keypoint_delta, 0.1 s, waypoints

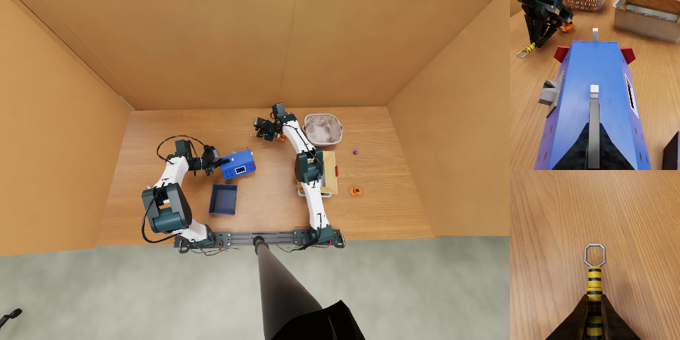R 22 849 524, -67 73 12, 17 -1 99, 11. L -149 764 325, 83 48 28, 33 -2 -94, 6. Camera 896, 0 94 35, 100 0 0

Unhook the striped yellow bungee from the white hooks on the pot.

R508533501502500501498504479 L500500500498500506502500495
